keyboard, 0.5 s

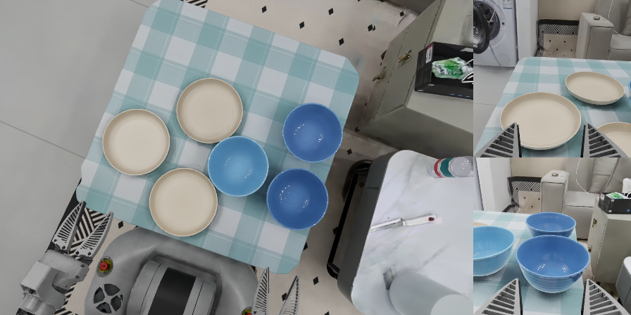R 118 805 -225, 28 39 88, 96 -5 -28, 65. L -340 802 -66, 33 41 85, 94 -5 -34, 65. Camera 976, 1 100 9, 100 -1 0

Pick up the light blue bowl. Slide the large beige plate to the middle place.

R> a46 f13 w57 k6 q18 l6 x27 L> d20 f30 w6 k14 e1 l5 x36
